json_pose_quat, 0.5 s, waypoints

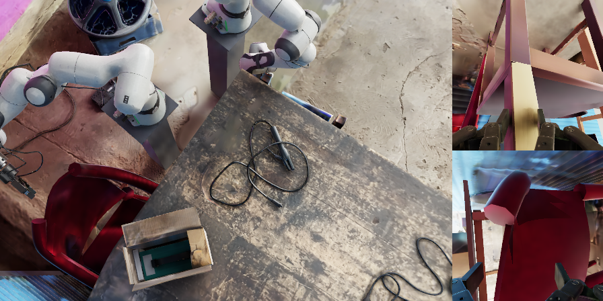R -135 -855 -75, 91 -1 -43, -43 1 -91, 88. L 275 113 -378, 51 -61 -61, 79 62 4, 38. Camera 671 -555 2015, -15 18 -97, 75 66 0
{"right": {"position": [-0.135, -0.855, -0.075], "rotation": [0.378, -0.592, 0.601, -0.380], "gripper": 0.088}, "left": {"position": [0.275, 0.113, -0.378], "rotation": [0.406, 0.400, 0.802, -0.178], "gripper": 0.038}}

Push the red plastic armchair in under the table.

{"right": {"position": [-0.098, -0.857, -0.087], "rotation": [0.420, -0.565, 0.570, -0.424]}, "left": {"position": [0.276, 0.165, -0.357], "rotation": [0.394, 0.438, 0.781, -0.206], "gripper": 0.057}}
